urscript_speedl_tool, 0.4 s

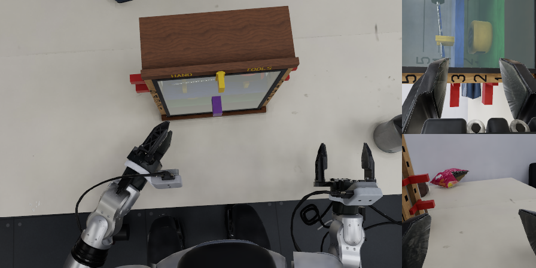R 290 706 92, 0 -12 99, 100 5 0, 83. L -70 702 128, 52 13 84, 4 98 -18, 47. Camera 831, 0 99 17, 100 0 0

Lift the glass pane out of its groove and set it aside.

speedl(in_tool([0.109, -0.224, 0.090, 0.60, 0.47, 0.09]), a=5) # right
rq_move(0) # right
speedl(in_tool([0.080, -0.012, 0.048, 0.22, 0.24, 0.22]), a=5) # left
rq_move(115) # left
